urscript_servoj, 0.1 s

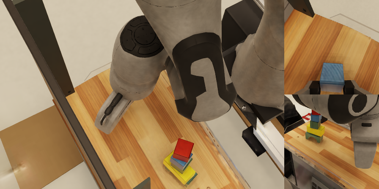R joints 0 22 -15 -171 1 198 93, 282 -104 39, 7 -12 -99, -89 -46 -1, 30. Camera 432 216 851, -20 -35 -91, -87 50 0
servoj([0.0052, 0.3847, -0.2589, -2.9841, 0.0234, 3.4540, 1.6240])
rq_move(158)

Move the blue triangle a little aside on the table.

servoj([-0.1509, 0.3937, -0.2606, -2.9308, -0.0054, 3.4032, 1.6370])
rq_move(166)
